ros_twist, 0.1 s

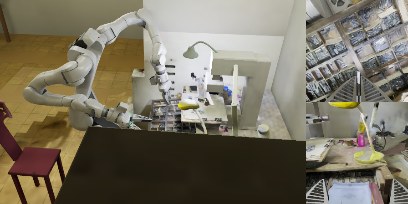R 357 -261 155, 94 0 -35, -1 -100 -2, 119. L 449 164 39, 25 0 -97, 40 91 10, 4. Camera 514 -1551 1217, -8 82 -56, 99 10 0

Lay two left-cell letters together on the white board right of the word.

right_twist: {linear: {x: 0.000, y: 0.000, z: 0.000}, angular: {x: 0.00, y: 0.00, z: 0.00}}
right_gripper: {position: 0.119}
left_twist: {linear: {x: 0.022, y: -0.072, z: 0.217}, angular: {x: -0.19, y: -0.10, z: 0.53}}
left_gripper: {position: 0.000}
